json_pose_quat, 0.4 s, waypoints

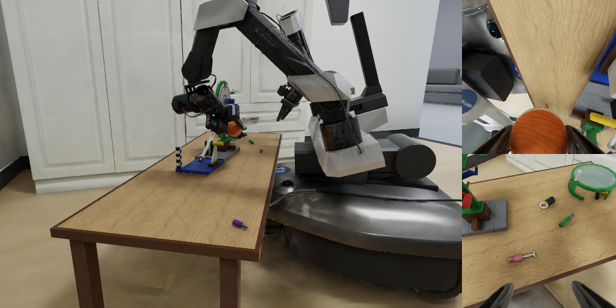R 136 -182 439, 48 -12 -87, -25 -97 0, 58. L 270 123 440, -33 -72 -60, 92 -12 -36, 50. Camera 76 1048 600, 21 -95 -25, -98 -21 0
{"right": {"position": [0.136, -0.182, 0.439], "rotation": [0.031, 0.959, -0.121, 0.255], "gripper": 0.058}, "left": {"position": [0.270, 0.123, 0.440], "rotation": [0.146, 0.620, 0.646, -0.421], "gripper": 0.050}}

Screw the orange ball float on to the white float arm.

{"right": {"rotation": [0.031, 0.959, -0.121, 0.254]}, "left": {"position": [0.320, 0.158, 0.453], "rotation": [0.136, 0.435, 0.748, -0.482], "gripper": 0.008}}
